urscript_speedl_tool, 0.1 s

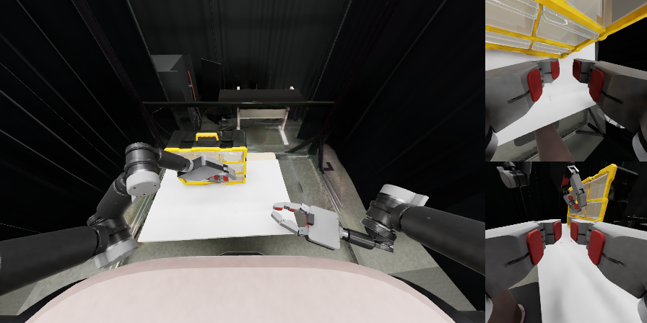R 144 617 244, -93 4 36, 36 0 93, 24. L -58 580 397, 49 80 36, 86 -51 -4, 32. Base. Camera 750, 0 75 66, 100 0 0

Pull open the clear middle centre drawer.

speedl(in_tool([0.000, 0.000, 0.000, 0.00, 0.00, 0.00]), a=5) # right
rq_move(196) # right
speedl(in_tool([0.016, -0.010, -0.037, -0.53, 0.18, -0.07]), a=5) # left
rq_move(169) # left
set_base([0.000, 0.000, 0.00])
